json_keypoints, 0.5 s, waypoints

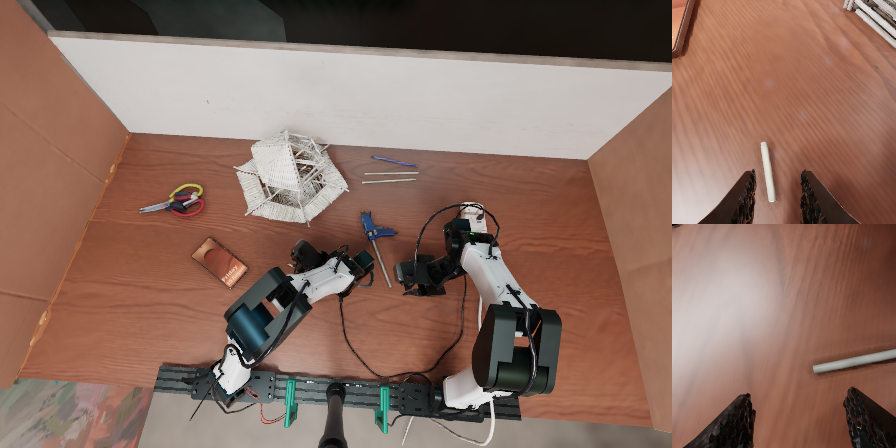R 269 -163 86, -15 57 -81, 97 25 -1, 45. L 316 127 45, 43 67 -61, 83 -56 -3, 20. Camera 66 9 914, 40 3 -92, 7 -100 0
{"right": {"points": [287.2, -231.9, 182.5, 237.5, -171.5, 85.9, 300.2, -155.3, 85.5]}, "left": {"points": [264.2, 46.5, 117.6, 332.0, 115.8, 44.2, 299.1, 138.0, 45.6]}}

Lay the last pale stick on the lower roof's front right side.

{"right": {"points": [287.1, -231.8, 182.5, 237.1, -171.6, 85.8, 300.7, -155.1, 85.5]}, "left": {"points": [251.8, 47.6, 101.8, 325.8, 117.9, 35.7, 293.3, 141.3, 36.2]}}
